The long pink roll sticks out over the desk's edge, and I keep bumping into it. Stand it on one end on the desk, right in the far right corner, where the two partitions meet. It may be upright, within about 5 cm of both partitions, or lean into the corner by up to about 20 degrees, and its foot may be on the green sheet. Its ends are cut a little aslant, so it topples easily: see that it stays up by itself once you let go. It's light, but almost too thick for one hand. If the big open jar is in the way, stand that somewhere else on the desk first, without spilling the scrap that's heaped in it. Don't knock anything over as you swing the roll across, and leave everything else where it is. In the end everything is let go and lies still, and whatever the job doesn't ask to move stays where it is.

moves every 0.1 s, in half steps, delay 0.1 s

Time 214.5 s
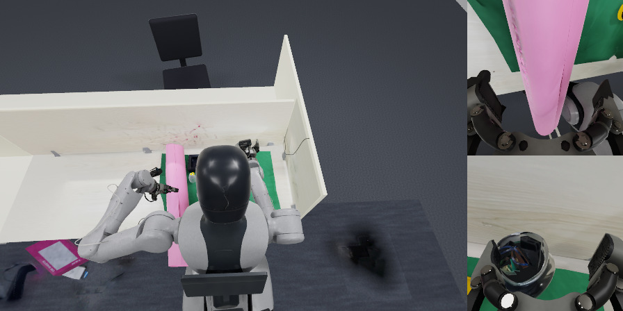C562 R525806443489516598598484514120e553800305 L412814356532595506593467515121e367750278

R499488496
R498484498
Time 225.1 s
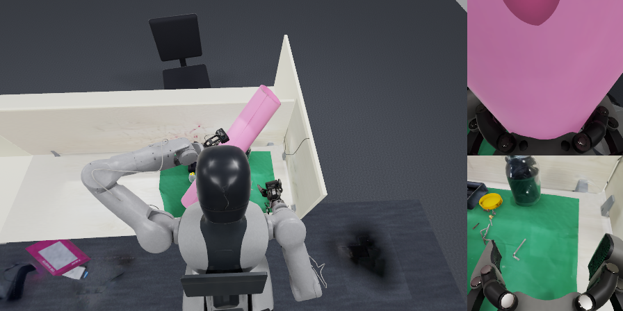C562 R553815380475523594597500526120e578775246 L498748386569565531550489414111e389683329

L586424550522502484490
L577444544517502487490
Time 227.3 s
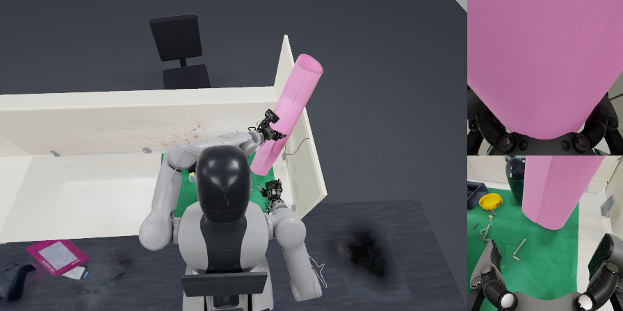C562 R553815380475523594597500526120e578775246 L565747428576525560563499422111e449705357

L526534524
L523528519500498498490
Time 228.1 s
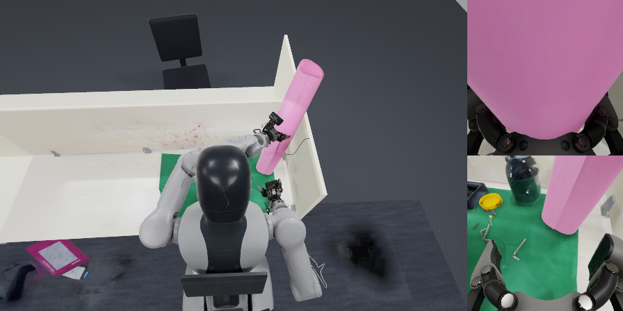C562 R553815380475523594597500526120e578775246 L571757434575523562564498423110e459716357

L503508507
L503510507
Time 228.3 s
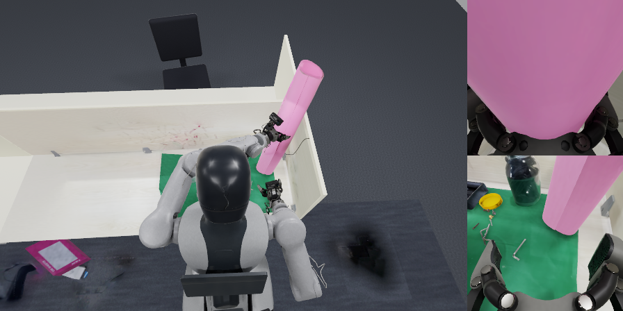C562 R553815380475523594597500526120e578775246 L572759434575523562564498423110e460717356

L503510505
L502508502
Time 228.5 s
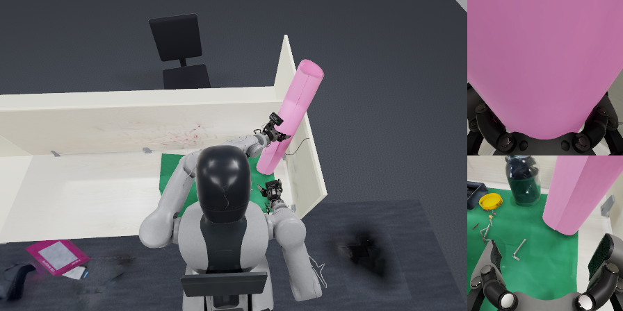C562 R553815380475523594597500526120e578775246 L572759435575522562564498423110e461718356

L500508498
L498508498
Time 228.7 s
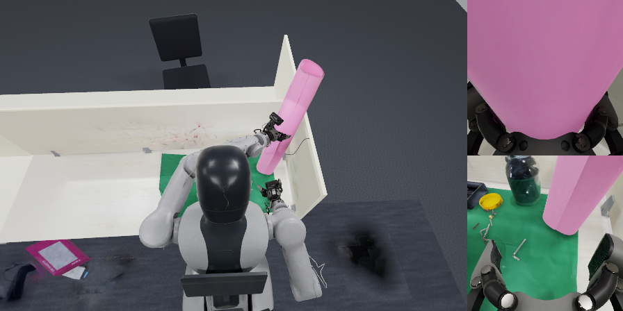C562 R553815380475523594597500526120e578775246 L572759435575521563564498423110e461718356

L498508498
L498508498
L498508498
L498508498
L498508498
L498508498500500502514
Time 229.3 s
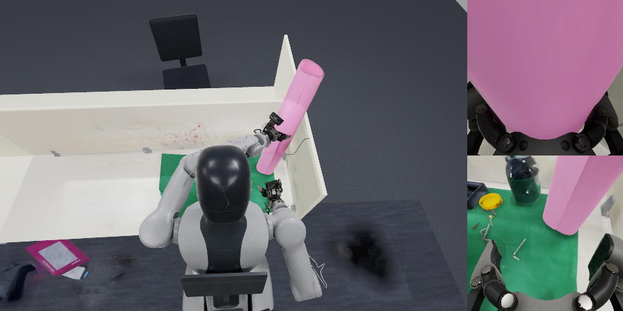C562 R553815380475523594597500526120e578775246 L572759435575521563564498423110e461718356

L498508498500500502512
L498508498500500502509
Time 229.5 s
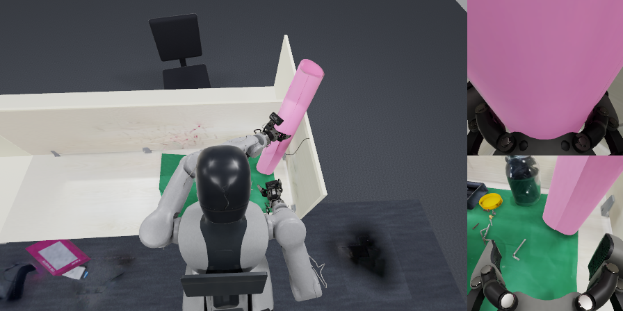C562 R553815380475523594597500526120e578775246 L572760435575522563564498423115e461718356

hold
hold
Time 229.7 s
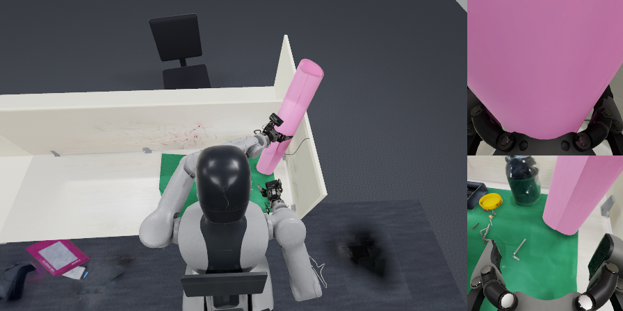C562 R553815380475523594597500526120e578775246 L572760435575522562564498423120e461719356

hold
hold
L484484487
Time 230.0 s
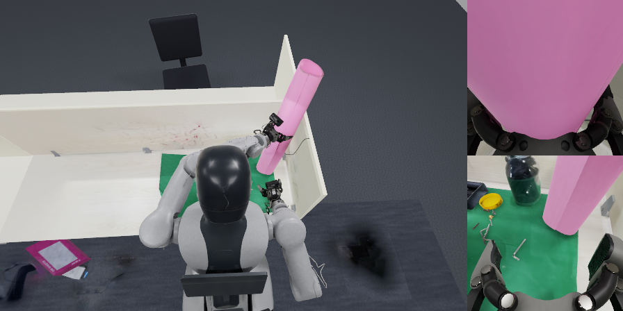C562 R553815380475523594597500526120e578775246 L572760435575522562564499423120e461718356

L469470473
L453450460
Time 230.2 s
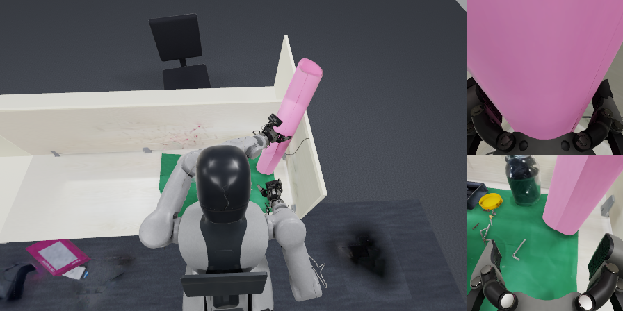C562 R553815380475523594597500526120e578775246 L570759433574523563565499424120e458716357

L441440449
L438436445
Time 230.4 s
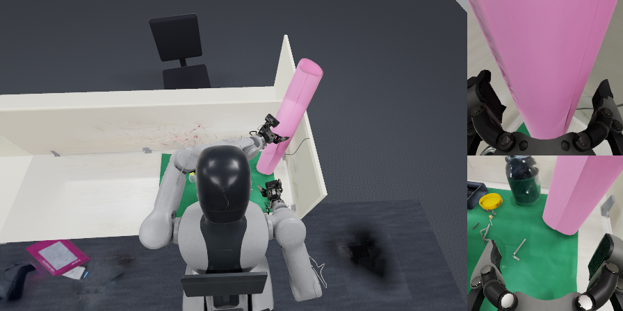C562 R553815380475523594597500526120e578775246 L564755429574523563565499424120e450710358

L442438445
L455450458
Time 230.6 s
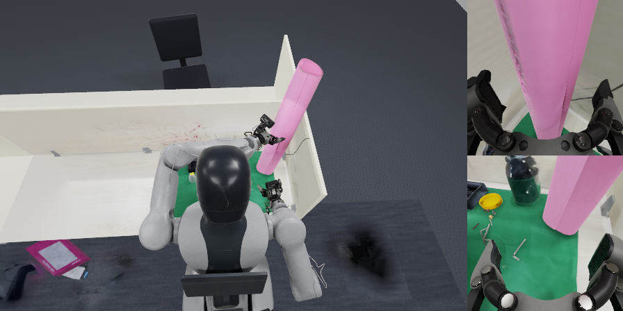C562 R553815380475523594597500526120e578775246 L558749423574523563565499424120e442703358

L467462469
L483480484
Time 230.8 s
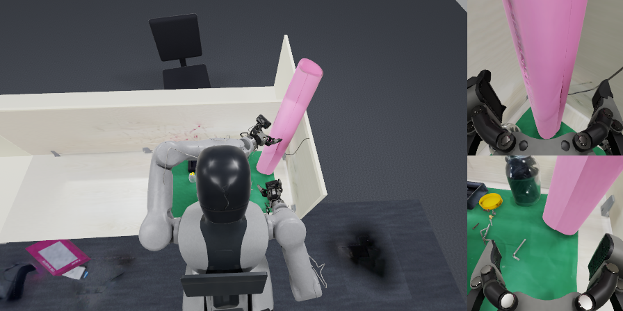C562 R553815380475523594597500526120e578775246 L553745420575523563565499424120e437699357

L497490495
L502494498
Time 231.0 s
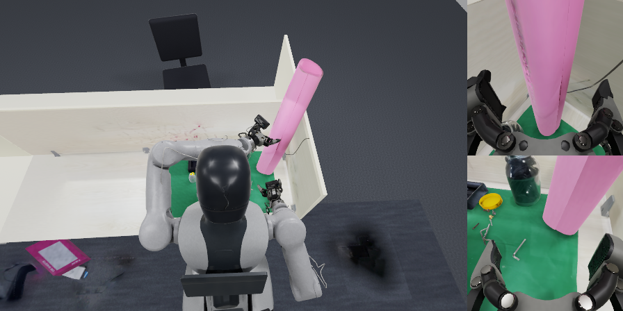C562 R553815380475523594597500526120e578775246 L552744418575523563564499424120e434697357

L502496498
L502496498
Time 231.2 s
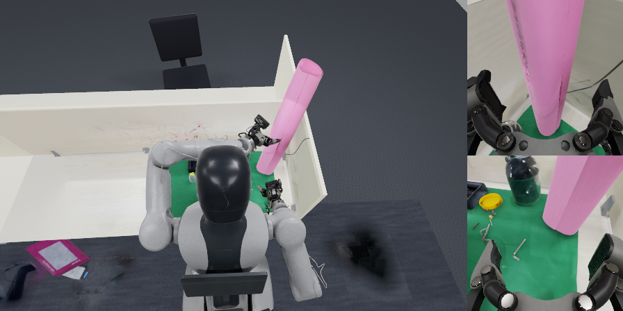C562 R553815380475523594597500526120e578775246 L552743418575523563564499424120e434697357

L502496500
hold
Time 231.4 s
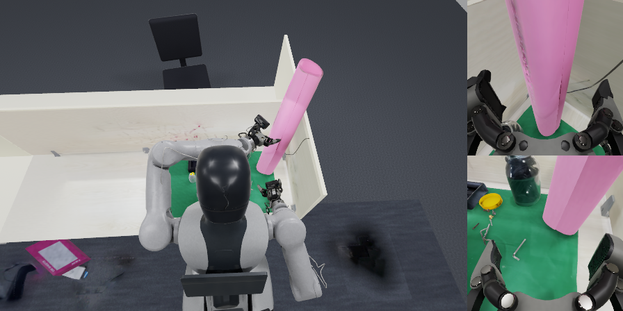C562 R553815380475523594597500526120e578775246 L552743418575522563564499424120e434697357

hold
hold
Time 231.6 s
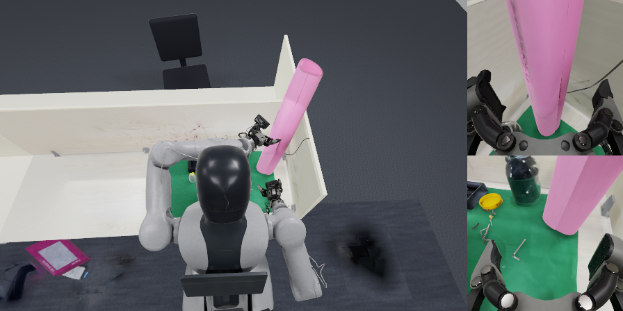C562 R553815380475523594597500526120e578775246 L552743418575522563564499424120e434697357

hold
hold
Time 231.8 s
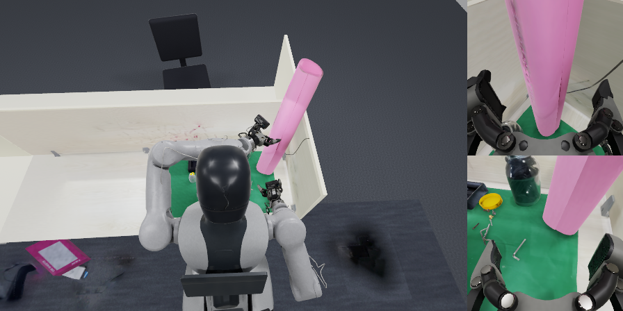C562 R553815380475523594597500526120e578775246 L552743418575522563564499424120e434697357

hold
hold
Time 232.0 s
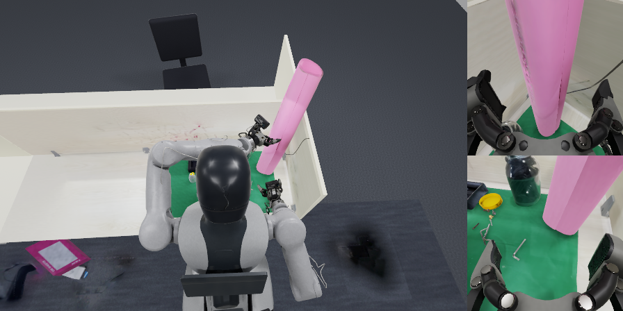C562 R553815380475523594597500526120e578775246 L552743418575522563564499424120e434697357

hold
hold
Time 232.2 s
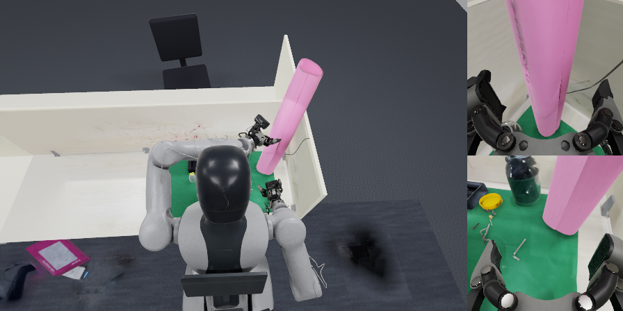C562 R553815380475523594597500526120e578775246 L552743418575522563564499424120e434697357

done
